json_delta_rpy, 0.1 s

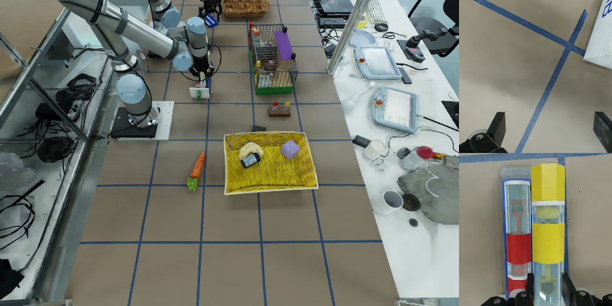R 283 -145 76, 0 1 -100, 100 -4 0, 30. L 312 339 93, 5 -20 -98, -90 -44 4, 88. Camera 428 -1120 979, 0 50 -87, 100 0 0

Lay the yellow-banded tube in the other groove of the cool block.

{"right": {"grip": 0.00}, "left": {"position": {"x": -5.8, "y": 26.8, "z": -1.3}, "rotation": {"roll": 1.5, "pitch": 0.4, "yaw": 0.8}}}
